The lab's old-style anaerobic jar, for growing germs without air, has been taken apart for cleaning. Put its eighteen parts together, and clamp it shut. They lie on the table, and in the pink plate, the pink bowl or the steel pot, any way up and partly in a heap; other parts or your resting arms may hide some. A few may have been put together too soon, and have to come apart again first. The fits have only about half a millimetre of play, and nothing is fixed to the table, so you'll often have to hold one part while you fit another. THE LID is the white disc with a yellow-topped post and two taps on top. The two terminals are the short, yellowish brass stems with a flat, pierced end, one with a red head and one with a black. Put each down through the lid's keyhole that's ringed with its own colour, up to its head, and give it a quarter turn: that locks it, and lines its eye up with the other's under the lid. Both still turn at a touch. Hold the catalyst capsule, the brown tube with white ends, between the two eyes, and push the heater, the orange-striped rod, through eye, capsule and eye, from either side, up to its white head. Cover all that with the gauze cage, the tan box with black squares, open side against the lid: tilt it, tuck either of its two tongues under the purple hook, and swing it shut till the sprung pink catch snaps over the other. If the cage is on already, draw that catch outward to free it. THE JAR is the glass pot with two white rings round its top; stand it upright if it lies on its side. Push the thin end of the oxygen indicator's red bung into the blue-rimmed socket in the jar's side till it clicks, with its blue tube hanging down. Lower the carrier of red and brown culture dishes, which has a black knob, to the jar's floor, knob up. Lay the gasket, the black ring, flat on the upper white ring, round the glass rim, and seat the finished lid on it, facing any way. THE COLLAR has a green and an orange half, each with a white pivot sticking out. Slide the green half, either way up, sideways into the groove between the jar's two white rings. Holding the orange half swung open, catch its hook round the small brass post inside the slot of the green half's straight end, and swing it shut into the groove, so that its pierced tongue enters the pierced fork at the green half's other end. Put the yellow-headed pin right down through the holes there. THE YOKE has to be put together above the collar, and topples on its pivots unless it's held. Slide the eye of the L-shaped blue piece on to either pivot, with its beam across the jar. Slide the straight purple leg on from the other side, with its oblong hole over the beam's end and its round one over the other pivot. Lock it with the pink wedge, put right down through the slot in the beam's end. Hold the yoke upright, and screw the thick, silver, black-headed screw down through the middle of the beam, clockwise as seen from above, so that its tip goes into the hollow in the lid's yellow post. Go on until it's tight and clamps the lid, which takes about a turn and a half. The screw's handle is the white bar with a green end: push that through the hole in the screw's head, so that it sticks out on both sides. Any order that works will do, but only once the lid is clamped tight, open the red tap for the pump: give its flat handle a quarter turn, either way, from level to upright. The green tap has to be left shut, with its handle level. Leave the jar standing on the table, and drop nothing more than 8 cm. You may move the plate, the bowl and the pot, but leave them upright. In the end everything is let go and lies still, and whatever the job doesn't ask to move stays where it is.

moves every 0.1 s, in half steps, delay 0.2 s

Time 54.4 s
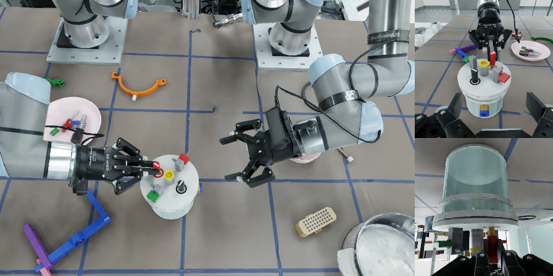C561 R480665321589543513486499599015 L515655322411544491489499599087

R502508500
R502506500
R500506500
R500506502
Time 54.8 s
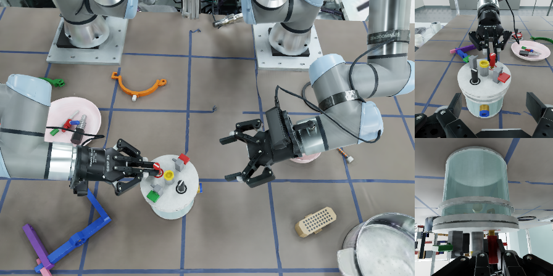C561 R480667321589543513486500599015 L515655322411544491489499599087

R502508502
R502508502
R502508500
R502508500
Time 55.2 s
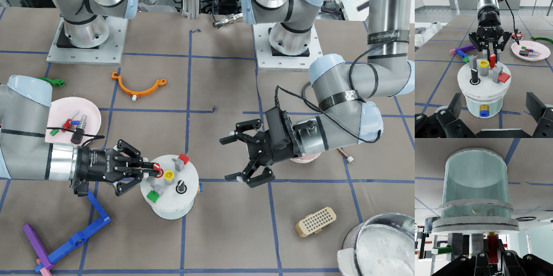C561 R480667321589543513486499599015 L515655322411544491489499599087

R502506500
R500504500
hold
hold
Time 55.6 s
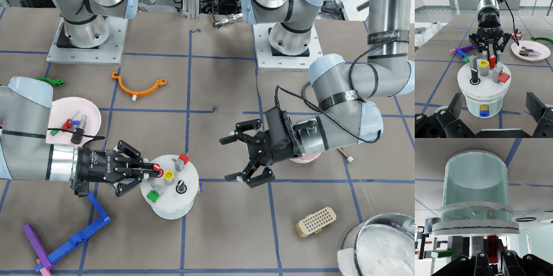C561 R480668321589543513486500599015 L515655322411544491489499599087

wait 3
R500500502500500500514
R500500500500500500508
R500500500500500500508
R500502500500500500508
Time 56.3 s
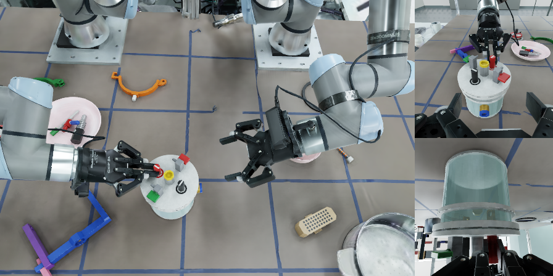C561 R480668321589543513486499599015 L515655322411544491489499599087

R500502500500500500508
R500500500
R502500500498500510500
R502498500496500520500
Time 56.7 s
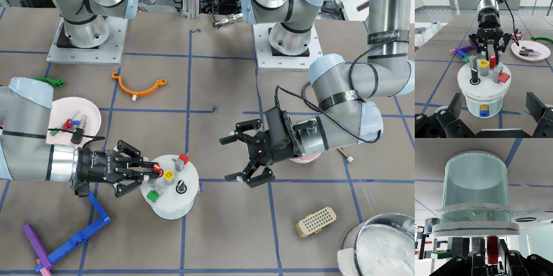C561 R480669321589543513486499599023 L515655322411544491489499599087

R502498502495498534500
R502496502491498546500
R502496500491498554500
R502494500489498560500
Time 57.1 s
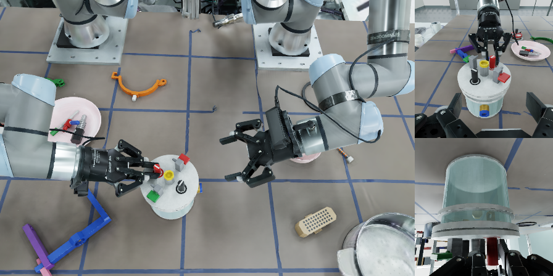C561 R480669321586550513486499599023 L515655322411544491489499599087

R502494498489498562500
R500490496487498564500
R500490494487498564500
R500488494487498564500
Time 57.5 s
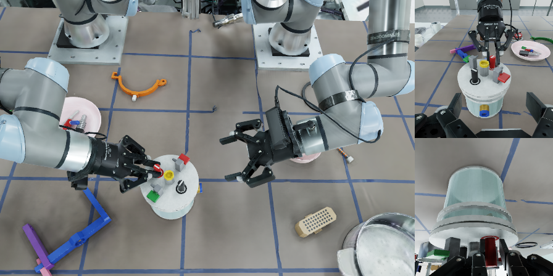C561 R480669322572569512485499599023 L515655322411544491489499599087

R500488494487498564500
R500488496487498564500
R500488496487498564500
R500488496487498564500
